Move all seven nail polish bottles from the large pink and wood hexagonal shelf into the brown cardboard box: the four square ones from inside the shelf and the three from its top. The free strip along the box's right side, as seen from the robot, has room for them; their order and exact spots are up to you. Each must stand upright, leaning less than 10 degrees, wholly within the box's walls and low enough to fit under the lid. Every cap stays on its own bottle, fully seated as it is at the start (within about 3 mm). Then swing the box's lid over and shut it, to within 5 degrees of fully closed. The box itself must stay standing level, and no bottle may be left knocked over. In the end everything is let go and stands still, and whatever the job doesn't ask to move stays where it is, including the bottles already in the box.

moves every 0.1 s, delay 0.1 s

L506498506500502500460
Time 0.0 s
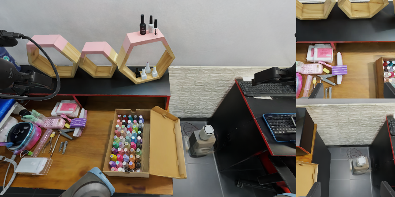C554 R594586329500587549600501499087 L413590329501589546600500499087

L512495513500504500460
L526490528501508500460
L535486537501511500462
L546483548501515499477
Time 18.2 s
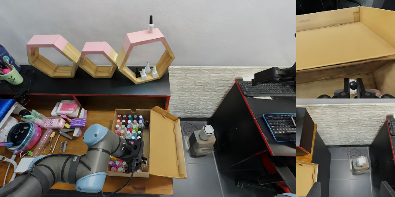C554 R594586329500587549600501499087 L497682292552585491483500401013

L500503500500500500512
L500500501500500500512
hold
hold
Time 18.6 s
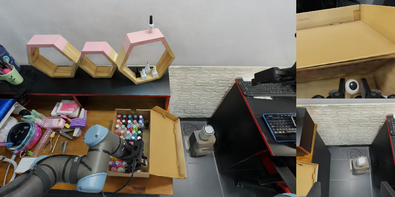C554 R594586329500587549600501499087 L497683292552585491483500401026

hold
L499491500
L497482500
L494467501500498500507
L492458502500497500507
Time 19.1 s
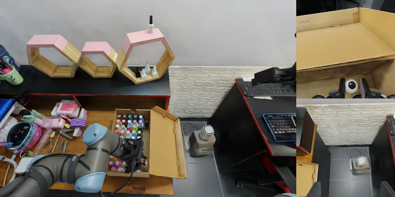C554 R594586329500587549600501499087 L497679292552585491484500401026

L491443508500493500507
L490435514500491500500
L493433529500488500500
L495438540501488500500
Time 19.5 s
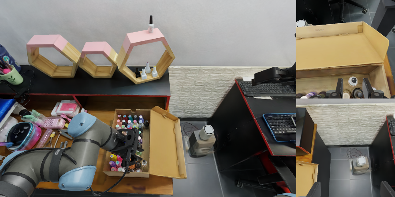C554 R594586329500587549600501499087 L494659295553585495492499400032

L499446553500489500500
L500450557500489500500
L502454560499490500500
L502454560500489500500
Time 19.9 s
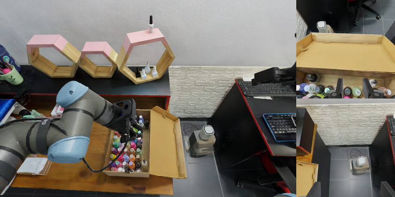C554 R594586329500587549600501499087 L493639314553585503507500400032

L502454561500490500500
L502454560500489500500
L502453560500490500500
L502454560500489500500
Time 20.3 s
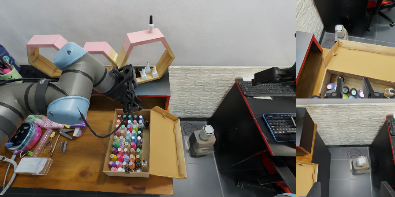C554 R594586329500587549600501499087 L493621336552585510520500402032

L502454560500489500500
L502455560499489500500
L502454560499490500500
L502454561500490500500
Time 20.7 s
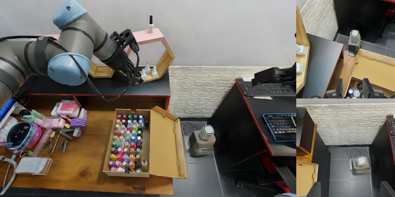C554 R594586329500587549600501499087 L494604358550585517533500406032

L502454560500490500500
L502455560500489500500
L502454560499489500500
L502455561500489501500
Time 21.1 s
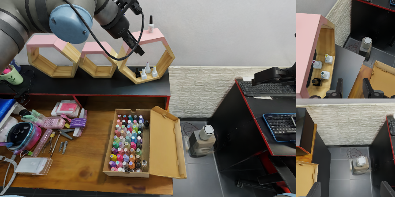C554 R594586329500587549600501499087 L494587380548585524545500411032

L502454561500490501500
L502456560500490500500
L506463553499490500500
L510471547499491500500
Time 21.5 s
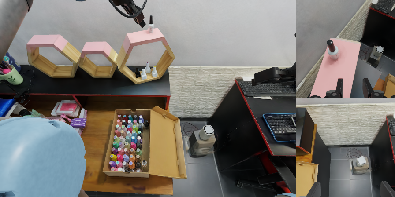C554 R594586329500587549600501499087 L494570402544585530556500417032

L514484532500494500500
L514493523500496500500
L510501509
L505501505
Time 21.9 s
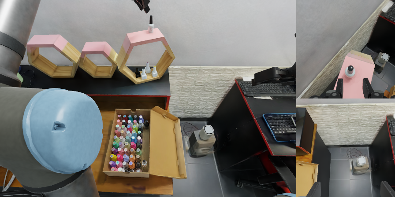C554 R594586329500587549600501499087 L499564413542585533562500422032

hold
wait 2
L504509503
L508517506
L512526510
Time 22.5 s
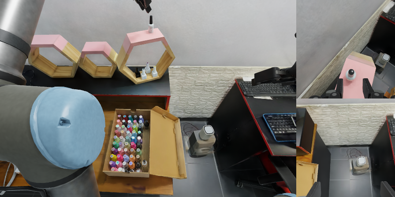C554 R594586329500587549600501499087 L500566414541585533563500422032

L514529511
L512524509
L508517506
L503508504500500500467
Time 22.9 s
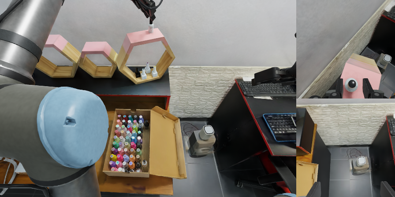C554 R594586329500587549600501499087 L504574417541585533563500422032

L502505502500500500467
L501502501500500500468
L500501500500500500483
L500501500500500500486
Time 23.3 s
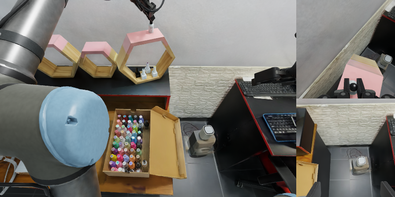C554 R594586329500587549600501499087 L505576418541585533563500422014

L500501500500500500486
L496494497500500500486
L493487494
L489480483500501500490
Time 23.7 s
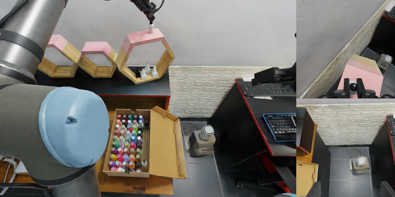C554 R594586329500587549600501499087 L505575418541585533563500422014

L488476474500502500490
L490487456500505500490
L493497445500507500490
L496509433501509500490
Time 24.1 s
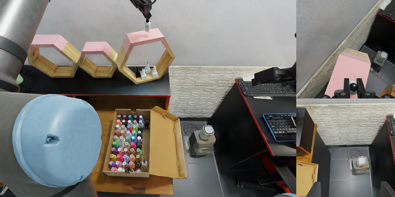C554 R594586329500587549600501499087 L501570407542585531560499420014

L495511430501510500490
L495519429500510500490
L495521430500510499490
L496528433500510499490
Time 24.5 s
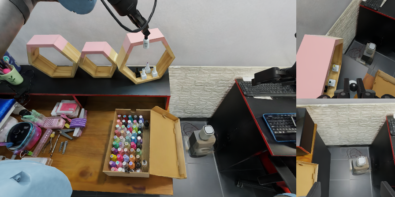C554 R594586329500587549600501499087 L500576382546585525550499413014

L496531434501511500490
L496537438501511500490
L496540439501510500490
L496545443500509500490
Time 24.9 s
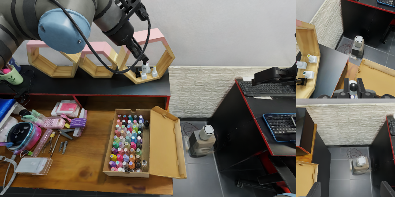C554 R594586329500587549600501499087 L499588358549585519537499407014

L496546444500509500490
L496548446500510500490
L496548446501510499490
L496548446501510500490
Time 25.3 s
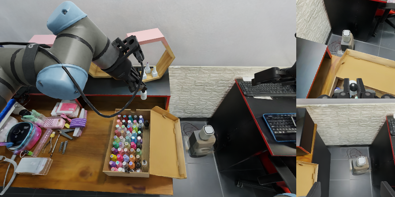C554 R594586329500587549600501499087 L498606338551585513526499403014

L496548446501510500490
L497548446500510500490
L497549446500510500490
L497551449500509500490
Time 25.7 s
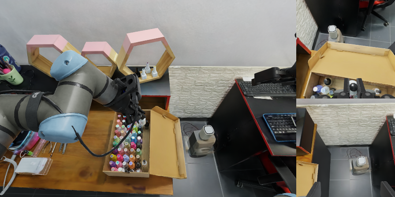C554 R594586329500587549600501499087 L497624318552585506513499401014

L496553451501510500490
L497552465501509499490
L498550477501508499490
L500537492500505500490
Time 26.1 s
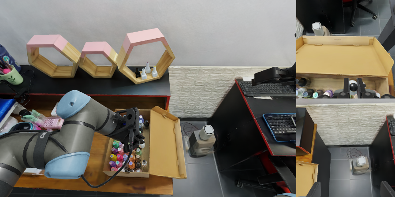C554 R594586329500587549600501499087 L496643302553585501502500400014

L500527496500504500490
L500512500
L500506500
hold
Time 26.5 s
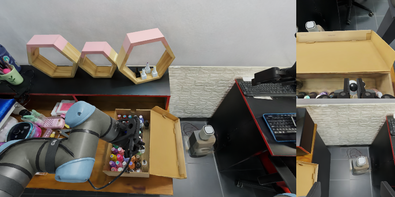C554 R594586329500587549600501499087 L496652300553585498497500400014

hold
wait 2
L501507500
L502514500
L504529499
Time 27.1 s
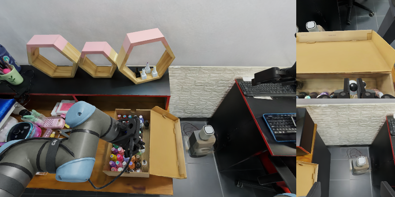C554 R594586329500587549600501499087 L496653300553585499497500400014

L505538499
L505544499
L505542499
L503538500
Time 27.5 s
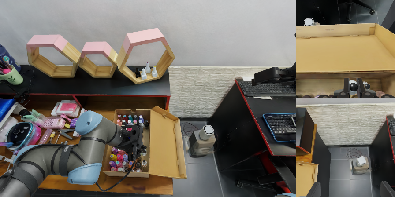C554 R594586329500587549600501499087 L498666300553585499497500400014

L502535499
L500529500
L500526499
L500519500
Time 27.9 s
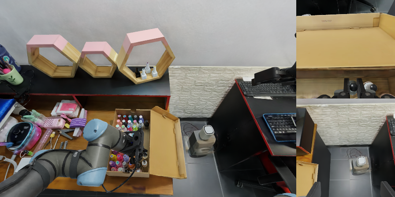C554 R594586329500587549600501499087 L498678300553585499497500400014

L500514499
L500506500500500500514
L500503499500500500512
L500501500500500500512
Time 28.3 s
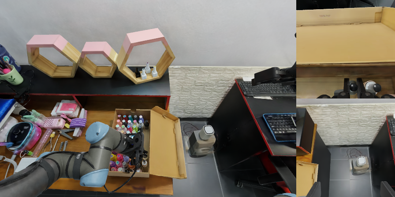C554 R594586329500587549600501499087 L498683300553585499497500400017

hold
hold
hold
L498491500
L497482500
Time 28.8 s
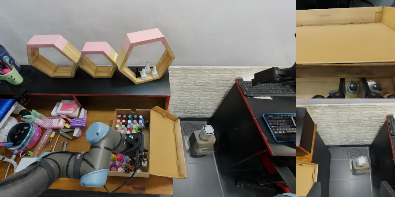C554 R594586329500587549600501499087 L498683300553585498497500400025

L494466501500494500507
L493458502500488499507
L491445511501475498507
L491439520502467497500
